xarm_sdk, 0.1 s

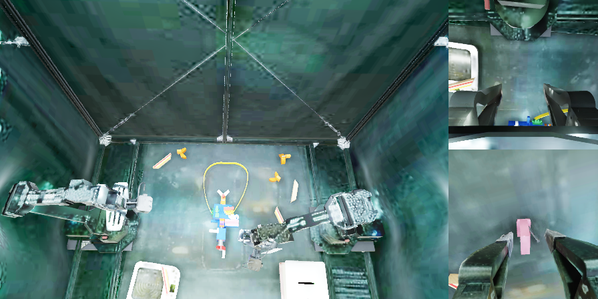R -57 -133 36, 0 2 -100, 23 97 2, 33. L 2 336 276, 1 -9 -100, 100 2 1, 51. Camera -226 20 1231, 44 -2 -90, 1 -100 2
right.set_servo_cartesian([-57.3, -132.7, 35.9, 179.0, -0.4, 166.9])
right.set_gripper_position(531)
left.set_servo_cartesian([2.2, 336.1, 276.2, 179.3, 5.0, 90.9])
left.set_gripper_position(837)

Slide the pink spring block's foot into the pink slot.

right.set_servo_cartesian([-56.5, -136.6, 30.6, 179.6, 0.1, 166.5])
right.set_gripper_position(526)
left.set_servo_cartesian([2.1, 336.1, 276.2, 179.3, 5.0, 90.9])
left.set_gripper_position(849)
